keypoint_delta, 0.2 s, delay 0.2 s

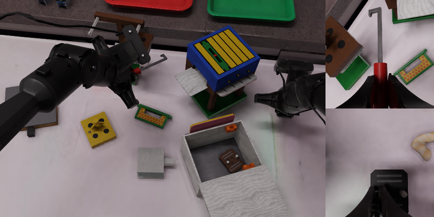R 300 696 426, 5 91 41, 99 0 -13, 5. L -73 570 428, 30 80 52, 48 34 -81, 14. Camera 752, 0 86 51, 100 0 0

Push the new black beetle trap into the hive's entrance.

R495494497505499502495499503 L500500500493495512507505489
